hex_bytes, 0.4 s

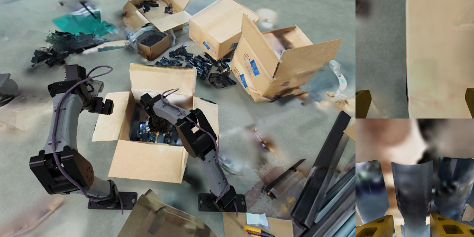R -76 845 419, 1 100 0, 100 -1 -9, 35. L -335 655 436, -8 93 37, 99 12 -8, 93. Camera 869, 1 86 51, 100 -1 0

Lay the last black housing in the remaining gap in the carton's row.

7FC7F443795995C80179E800800800800800800001
